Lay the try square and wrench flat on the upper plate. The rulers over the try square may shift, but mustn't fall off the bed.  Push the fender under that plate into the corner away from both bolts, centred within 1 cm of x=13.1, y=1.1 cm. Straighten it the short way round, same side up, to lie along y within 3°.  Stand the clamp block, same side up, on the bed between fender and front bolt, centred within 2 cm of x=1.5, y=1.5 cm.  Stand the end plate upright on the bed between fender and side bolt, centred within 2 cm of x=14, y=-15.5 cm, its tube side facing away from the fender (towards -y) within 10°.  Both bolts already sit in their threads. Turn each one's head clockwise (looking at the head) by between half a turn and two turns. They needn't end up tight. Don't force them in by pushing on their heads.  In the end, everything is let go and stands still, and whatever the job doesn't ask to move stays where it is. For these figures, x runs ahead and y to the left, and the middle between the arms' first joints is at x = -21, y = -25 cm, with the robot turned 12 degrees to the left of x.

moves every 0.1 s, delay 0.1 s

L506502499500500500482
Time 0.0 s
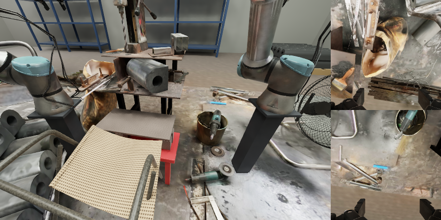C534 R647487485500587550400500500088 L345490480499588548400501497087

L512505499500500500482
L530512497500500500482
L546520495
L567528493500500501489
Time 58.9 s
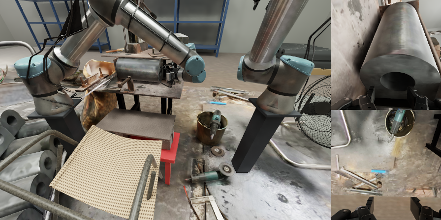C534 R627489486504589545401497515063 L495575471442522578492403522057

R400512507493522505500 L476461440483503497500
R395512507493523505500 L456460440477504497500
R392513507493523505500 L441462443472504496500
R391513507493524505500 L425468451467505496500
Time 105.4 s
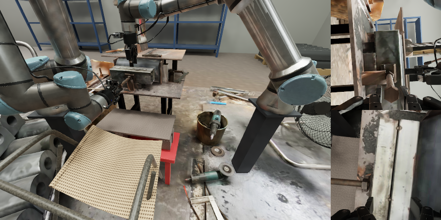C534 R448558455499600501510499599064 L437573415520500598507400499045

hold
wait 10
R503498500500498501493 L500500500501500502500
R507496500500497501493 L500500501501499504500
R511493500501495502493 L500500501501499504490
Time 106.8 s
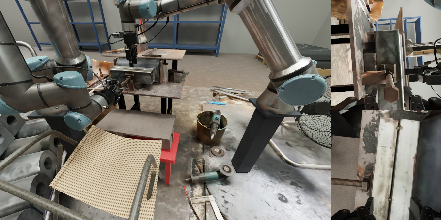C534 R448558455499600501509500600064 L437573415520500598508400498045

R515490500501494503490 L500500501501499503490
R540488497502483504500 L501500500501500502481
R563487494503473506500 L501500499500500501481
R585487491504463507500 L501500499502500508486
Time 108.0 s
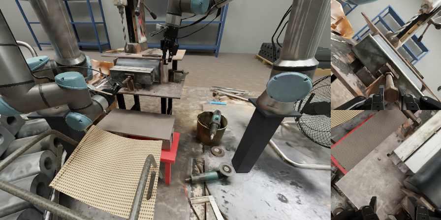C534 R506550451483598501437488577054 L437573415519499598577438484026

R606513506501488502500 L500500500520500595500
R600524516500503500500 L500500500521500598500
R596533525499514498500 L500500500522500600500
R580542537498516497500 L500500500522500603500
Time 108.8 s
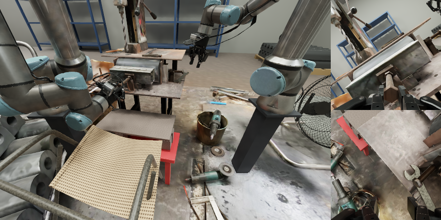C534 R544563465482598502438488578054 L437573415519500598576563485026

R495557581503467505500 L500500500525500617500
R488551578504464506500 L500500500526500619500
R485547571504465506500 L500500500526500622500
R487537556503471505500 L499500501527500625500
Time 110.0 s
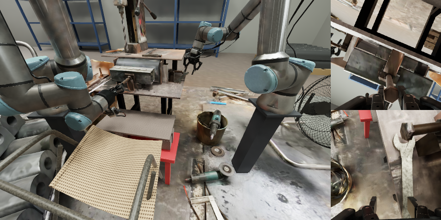C534 R541584496475597496412479542054 L437573415519500598407533518026

L500499501503500515521
L500500501502500507521
L500500501501500503521
L500500501500500501514
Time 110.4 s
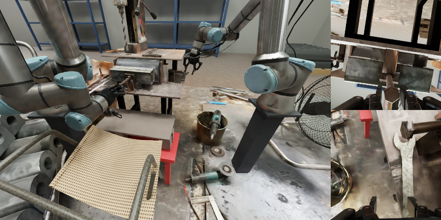C534 R541584496475597496412479542054 L437573415519500598403514519047

hold
hold
hold
hold
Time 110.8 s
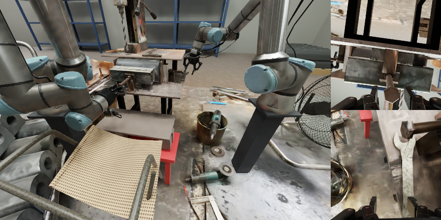C534 R541584496475597496412479542054 L437573415519500598403514519047

hold
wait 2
L498500496500500500508
L497500491500500500508
L495500478500500500540
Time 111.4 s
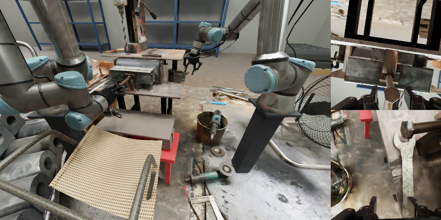C534 R541584496475597496412479542054 L437573415519500598403514519047

L493500467500500500540
L492500459500500500536
L491500454500500500532
L492500459500500500525
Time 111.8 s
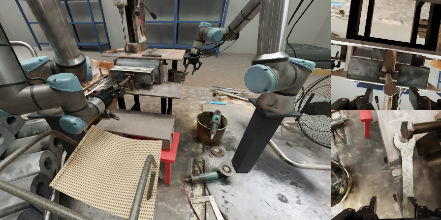C534 R541584496475597496412479542054 L435573408519500598403514519076

L493501466500500500510
L496501476
L498501485
L499501491
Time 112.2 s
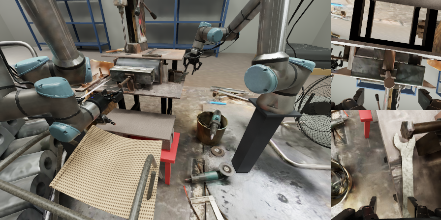C534 R541584496475597496412479542054 L434573401519500598403514519087

L500500494
L500500496
L500500497
hold
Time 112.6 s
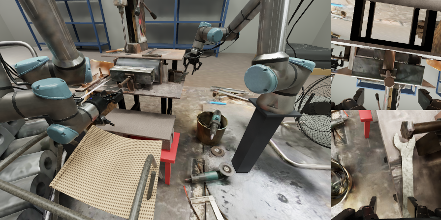C534 R541584496475597496412479542054 L434573399519500598403514519087

hold
hold
hold
hold
R499501500500500500514
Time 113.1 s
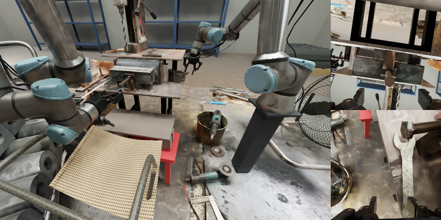C534 R541584496475597496412479542054 L434573399519500598403514519087

R498501500500500500514
R497502500500500500514
R497503500500500500514
R497503500500500499506
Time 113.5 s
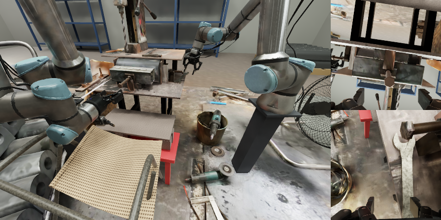C534 R540585496475597496412479542068 L434573399519500598403514519087

R496503500
R496503500
R496503500
R496503500
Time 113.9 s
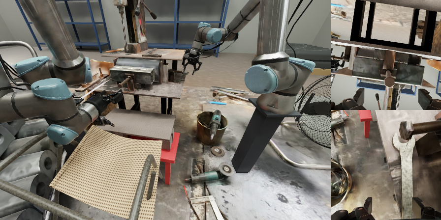C534 R540585496476597496411479542068 L434573399519500598403514519087

R497503500
R497503501
R497503501
R497503501
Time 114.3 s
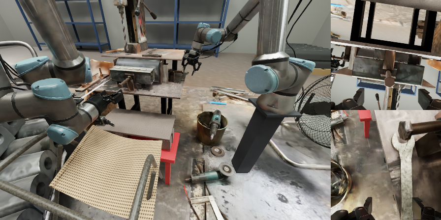C534 R539586496476597496411480542068 L434573399519500598403514519087

R497503501
R497503500
R497503500
R497503500
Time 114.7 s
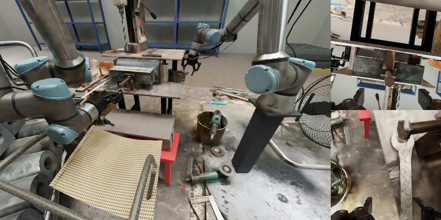C534 R538586496476597496411480542068 L434573399519500598403514519087

R496503500
R496503501
R496503501
R496503501
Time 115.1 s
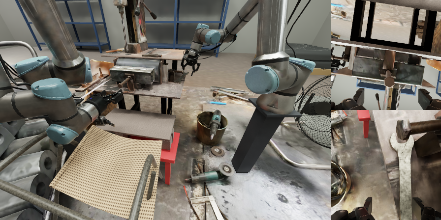C534 R538587496476597496411480542068 L434573399519500598403514519087

R497504501
R497503500
R497503500
R497503500
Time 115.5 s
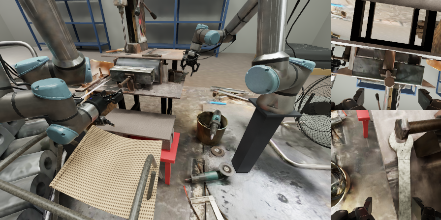C534 R537588496476597496411480542068 L434573399519500598403514519087

R497503500
R497503501
R497503501
R497503501
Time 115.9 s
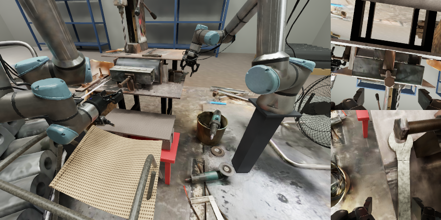C534 R536588496476597496411480542068 L434573399519500598403514519087

R496503500
R496503500500500499500
R496503500
R496503500
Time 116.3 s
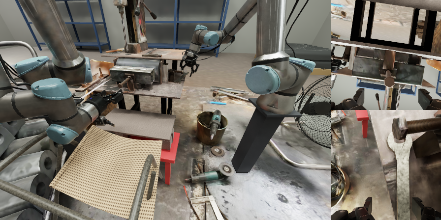C534 R535589496476597496411480542068 L434573399519500598403514519087

R497504501
R497504501
R497503501
R497503500
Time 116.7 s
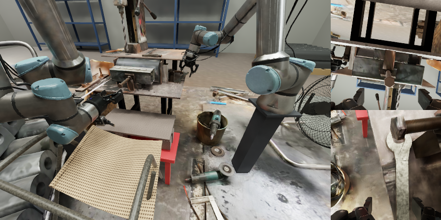C534 R535589496477597496411480542068 L434573399519500598403514519087

R497503500
R497503500
R498504500
R498504501
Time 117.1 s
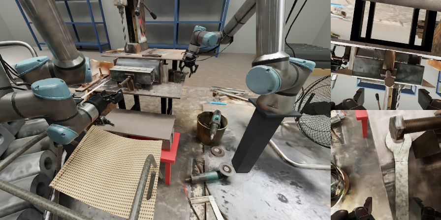C534 R534590496477597496411480541068 L434573399519500598403514519087

R498504501
R497504501
R497504501
R497504500
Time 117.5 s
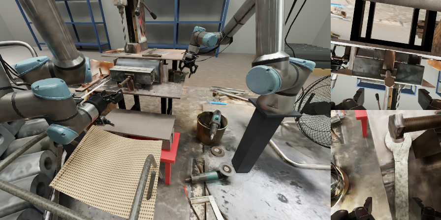C534 R534591496477597496411480541068 L434573399519500598403514519087

R497504500
R498504500
R499504500
R499504500
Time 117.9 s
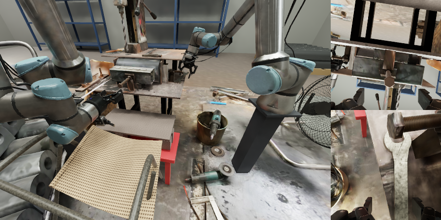C534 R533592496477597496411480541068 L434573399519500598403514519087

R499505500
R500505500
R500505500
R500505500
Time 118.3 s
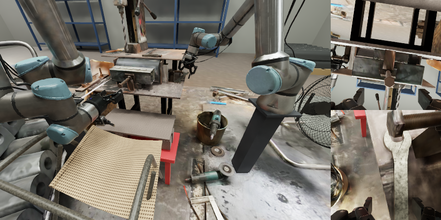C534 R533592496476597496411480541068 L434573399519500598403514519087

R500506499
R500506499
R500505499
R500505499
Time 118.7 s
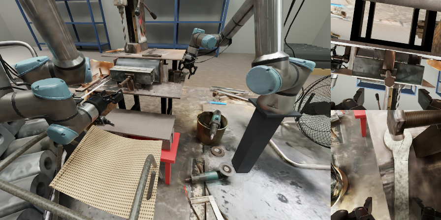C534 R533593496476597496411480541068 L434573399519500598403514519087

R500505499
R500505499
R500505499
R501505499
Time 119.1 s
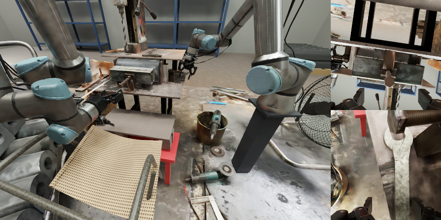C534 R533594496476597496411480541068 L434573399519500598403514519087

R501506499
R501506499
R501506499
R500506499
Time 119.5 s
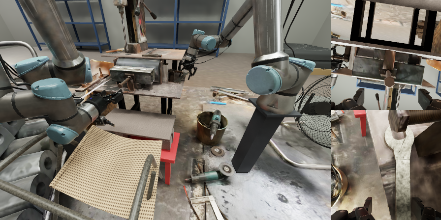C534 R533595496476597496411480541068 L434573399519500598403514519087

R500505499
R500504499
R500503499
R501502499
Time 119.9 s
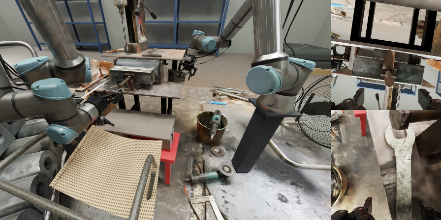C534 R533596496476597496411480541068 L434573399519500598403514519087

hold
R500500500
hold
R500499500
R500498500
R500497501
R500497501
R500496501
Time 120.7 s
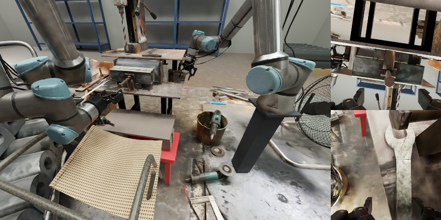C534 R533596496477597496411480542068 L434573399519500598403514519087

R500494500
R500493501500501500489
R500491501500501500489
R500491501500501500478
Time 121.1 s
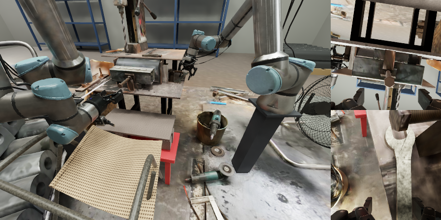C534 R533595496477597495411481542068 L434573399519500598403514519087

R500490501500500500478
R500491501501500500473
R500491502501500500478
R500493502501500500460
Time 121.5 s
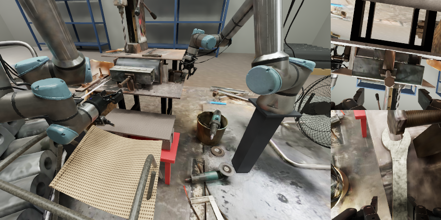C534 R533594496477597495411481542046 L434573399519500598403514519087

R500494501500500500460
R500495501500500500461
R499496501500500500466
R500492501500500500475
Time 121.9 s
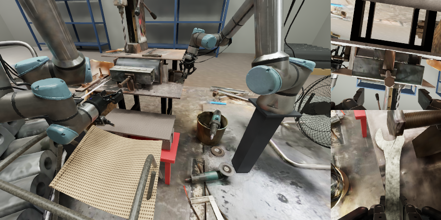C534 R533593496477597495411481542026 L434573399519500598403514519087

R501487501501500500475
R508482499500499499475
R514478497500497498490
R530472494499493495490
